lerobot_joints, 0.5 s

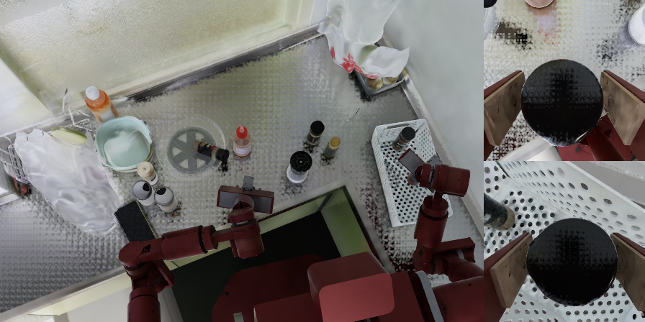R joints 125 -92 -86 -116 -30 125 34, 347 -412 88, 22 -36 -91, -86 -50 0, 54. L joints 28 91 -12 -101 -33 98 -68, 399 79 87, 39 -15 -91, -35 -94 0, 54. Camera 66 167 1497, 29 -6 -96, -22 -98 0
{"right_j1.pos": 124.5, "right_j2.pos": -92.0, "right_j3.pos": -85.7, "right_j4.pos": -115.7, "right_j5.pos": -30.4, "right_j6.pos": 125.2, "right_j7.pos": 34.3, "right_grip.pos": 73, "left_j1.pos": 28.4, "left_j2.pos": 91.0, "left_j3.pos": -11.5, "left_j4.pos": -100.8, "left_j5.pos": -33.4, "left_j6.pos": 97.5, "left_j7.pos": -68.3, "left_grip.pos": 73}

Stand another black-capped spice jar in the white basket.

{"right_j1.pos": 129.5, "right_j2.pos": -93.1, "right_j3.pos": -88.7, "right_j4.pos": -118.8, "right_j5.pos": -33.9, "right_j6.pos": 132.9, "right_j7.pos": 29.6, "right_grip.pos": 71, "left_j1.pos": 25.7, "left_j2.pos": 91.7, "left_j3.pos": -15.4, "left_j4.pos": -105.9, "left_j5.pos": -38.1, "left_j6.pos": 104.7, "left_j7.pos": -68.9, "left_grip.pos": 70}
